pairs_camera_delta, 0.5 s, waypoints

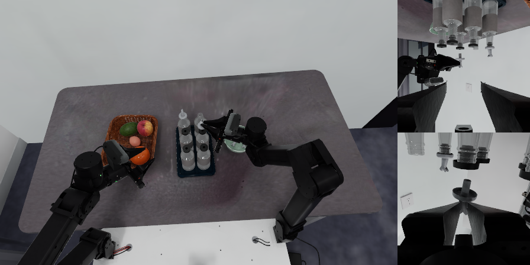R 20 -30 843, -94 -30 16, -34 85 -40, 10. L -166 73 740, 70 -37 61, -68 -63 38, 50. Camera 920, -1 -51 -86

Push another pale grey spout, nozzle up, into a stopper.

R: position x=+2 y=+6 z=+12 rotation rx=+3.6 ry=+2.8 rz=-1.7 grip=-10 | L: position x=+0 y=+0 z=+0 rotation rx=-0.1 ry=+0.0 rz=+0.0 grip=+1
